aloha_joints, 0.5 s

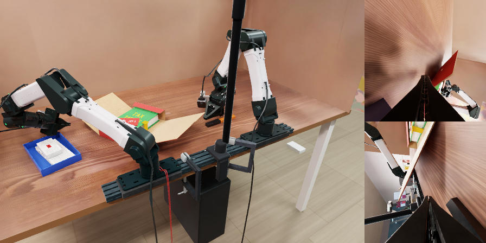R joints 3 115 49 -62 -63 -46, 190 -92 51, -31 88 -35, 19 -31 -93, 0. L joints 40 154 130 -81 56 17, 439 443 38, 42 -73 -54, 30 -45 84, 0. Camera -592 453 565, 76 -42 -49, -48 -88 0
[0.690, 2.683, 2.265, -1.419, 0.969, 0.297, 0.00, 0.047, 2.010, 0.859, -1.080, -1.105, -0.795, 0.00]

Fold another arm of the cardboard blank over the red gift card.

[0.693, 2.683, 2.294, -1.428, 1.013, 0.308, 0.00, 0.023, 1.996, 0.868, -1.084, -1.138, -0.801, 0.00]
